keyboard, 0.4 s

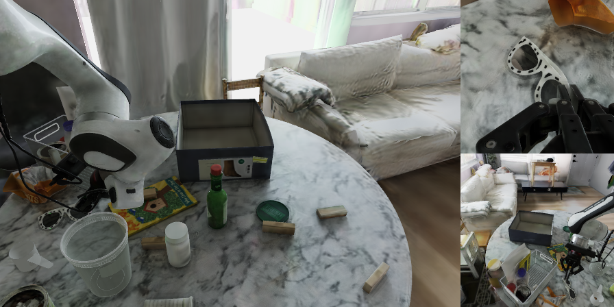R -357 541 533, -70 70 14, 21 1 98, 9. Camera 576, 1 58 81, 100 -2 0

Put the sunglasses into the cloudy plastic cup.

> r21 e1 l1 x9
